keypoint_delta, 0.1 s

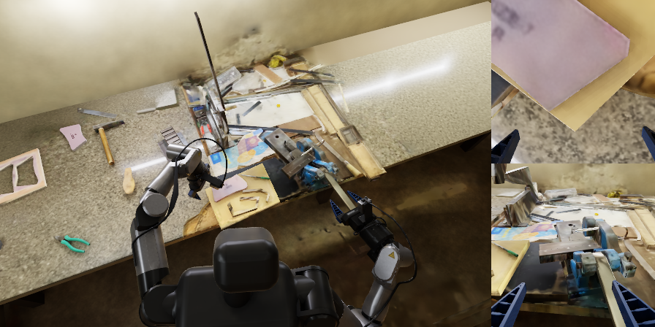R 358 1052 478, -43 26 87, 89 -2 45, 76. L -197 1205 599, 17 99 -2, -37 4 -93, 100. Camera 1255, -1 86 52, 100 1 0

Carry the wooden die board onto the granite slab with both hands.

R500500500500500500500500500 L526500499491502499496502506
